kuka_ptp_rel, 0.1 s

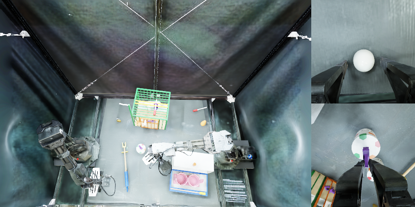R joints 4 23 -13 0 79 -123, -35 0 130, -1 0 -100, -62 79 0, 4. L joints -63 -9 57 23 36 -81, -181 323 17, 1 -27 -96, -100 0 -1, 58. Camera -216 10 1234, 44 -1 -90, 1 -100 2

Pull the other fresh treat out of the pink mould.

R: PTP_REL {A1 -0.05, A2 0.17, A3 0.40, A4 0.00, A5 -0.49, A6 0.00}
R: GRIP(0.0)
L: GRIP(57.8)
